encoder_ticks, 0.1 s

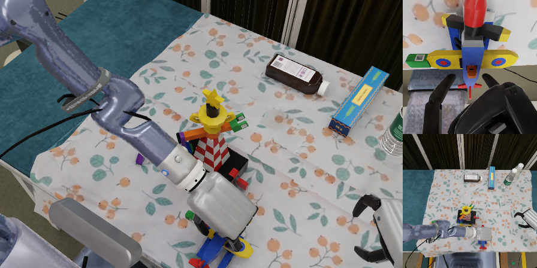R joints -4 -73 63 -80 4 -40 -110, 369 -318 170, -9 64 -77, 84 46 28, 46, tips -37 61 130, -37 127 137, -33 84 80, -50 84 71, -68 90 65. L joints -87 -95 -5 -76 111 30 -12, 264 -115 68, -51 -4 -86, 1 -100 4, 38, tips 47 60 130, 50 120 136, 39 83 79, 54 84 68, 70 91 59. Camera 9 -247 822, 48 32 -82, 55 -83 0
2006,1215,2765,1143,2092,1589,794,46,-37,61,130,-37,127,137,-33,84,80,-50,84,71,-68,90,65,1057,967,1995,1179,3306,2387,1915,38,47,60,130,50,120,136,39,83,79,54,84,68,70,91,59

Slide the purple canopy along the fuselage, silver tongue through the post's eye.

2006,1215,2765,1143,2092,1589,794,53,-37,61,130,-37,127,137,-33,84,80,-50,84,71,-68,90,65,1095,1027,2009,1114,3314,2403,1939,46,47,61,130,50,120,136,39,83,80,54,84,68,70,91,59
